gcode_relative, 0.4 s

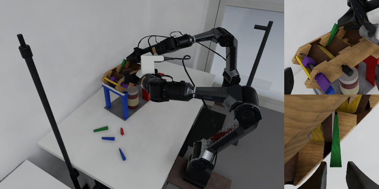R 475 21 267, 85 31 -43, 12 68 72, 20. L 336 191 323, 73 -61 -31, -67 -73 -15, 88. Camera -27 787 775, 38 -68 -63, -87 -49 0

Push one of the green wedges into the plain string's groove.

T1 G91 G1 X-2.8 Y-0.6 Z1.9 A0.0 B0.0 C0.0 S19.2
